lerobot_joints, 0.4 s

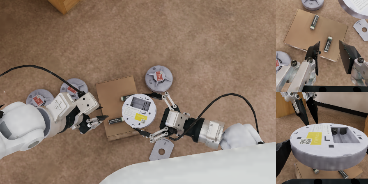R joints -73 67 11 85 3 26 -39, 350 1 219, 49 85 -17, 87 -47 14, 97. L joints -14 -32 93 -107 -58 12 3, 362 98 204, 19 -53 -82, -92 -38 3, 32. Camera 102 37 1192, 30 -5 -95, -16 -99 0
{"right_j1.pos": -73.3, "right_j2.pos": 67.4, "right_j3.pos": 11.3, "right_j4.pos": 85.0, "right_j5.pos": 2.6, "right_j6.pos": 26.3, "right_j7.pos": -38.5, "right_grip.pos": 99, "left_j1.pos": -14.1, "left_j2.pos": -31.8, "left_j3.pos": 92.6, "left_j4.pos": -106.8, "left_j5.pos": -58.4, "left_j6.pos": 11.9, "left_j7.pos": 3.3, "left_grip.pos": 33}

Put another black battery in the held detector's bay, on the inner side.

{"right_j1.pos": -75.1, "right_j2.pos": 66.0, "right_j3.pos": 12.5, "right_j4.pos": 86.5, "right_j5.pos": 6.6, "right_j6.pos": 24.3, "right_j7.pos": -39.9, "right_grip.pos": 57, "left_j1.pos": -10.2, "left_j2.pos": -37.7, "left_j3.pos": 93.0, "left_j4.pos": -95.8, "left_j5.pos": -50.5, "left_j6.pos": 5.1, "left_j7.pos": 11.3, "left_grip.pos": 32}
